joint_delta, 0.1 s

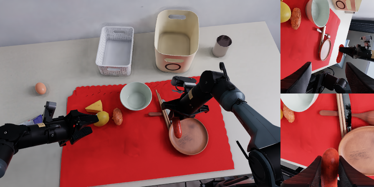R joints 16 90 -57 26 64 0, 249 -160 144, -6 37 -93, 1 -93 -37, 25. L joints -2 63 -33 -70 61 12, 217 116 215, 30 -80 -52, 24 -46 85, 59. Camera -34 -30 898, 45 -2 -89, -8 -100 -2

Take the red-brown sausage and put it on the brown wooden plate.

R507499526417464542475 L501499500500500501501
